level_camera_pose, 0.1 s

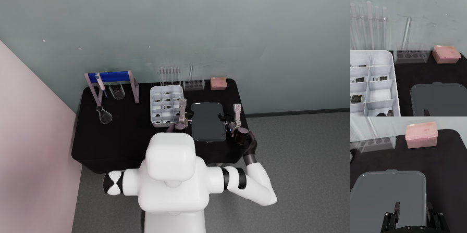R 333 1151 625, -17 53 83, 98 17 9, 48. L 76 1110 629, 19 53 83, 98 -16 -12, 60. Camera 1236, 0 88 47, 100 0 0
R583788406483553583598517509048 L519777407519553583598484488060

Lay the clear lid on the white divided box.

R585789405483557581598521506048 L526778405519557580597480491059
